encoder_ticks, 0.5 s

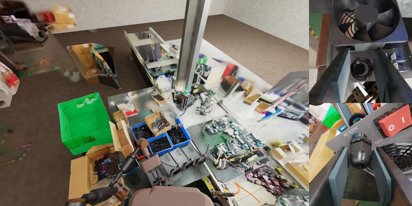R joints 78 -83 -126 -108 20 31 15, 254 23 151, 60 68 -41, 41 -71 -57, 23. L joints -112 -102 122 -85 -51 118 -85, 317 61 152, -58 -41 -70, 51 -86 8, 23. Camera -60 61 1315, 70 3 -71, 5 -100 0
2932,1100,615,821,2277,2398,2217,23,772,882,3438,1082,1467,3389,1082,23

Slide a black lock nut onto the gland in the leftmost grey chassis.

2930,1095,615,822,2275,2398,2217,12,772,882,3438,1082,1467,3389,1082,16
